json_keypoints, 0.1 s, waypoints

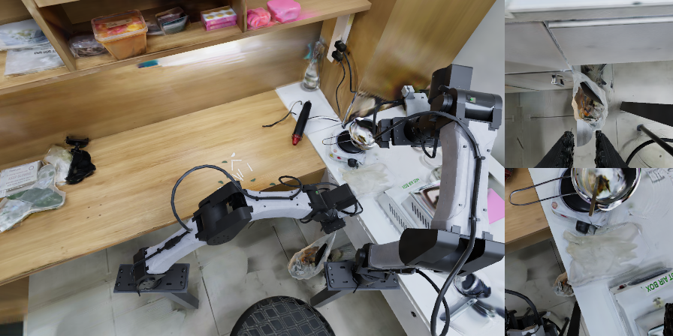R 276 -361 308, 45 -1 -89, -1 -100 1, 94. L 173 -260 15, 15 -49 -86, -96 -29 -1, 16. Camera -162 17 857, 54 -1 -84, -1 -100 0
{"right": {"points": [221.3, -359.9, 414.9, 275.9, -304.2, 307.3, 275.2, -418.2, 308.4]}, "left": {"points": [154.4, -201.5, 118.4, 155.6, -265.4, 15.2, 190.2, -254.8, 15.4]}}

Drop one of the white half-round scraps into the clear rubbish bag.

{"right": {"points": [221.3, -359.8, 414.9, 275.8, -304.1, 307.3, 275.2, -418.1, 308.4]}, "left": {"points": [165.2, -182.5, 129.0, 160.4, -247.5, 25.4, 205.9, -233.0, 25.2]}}
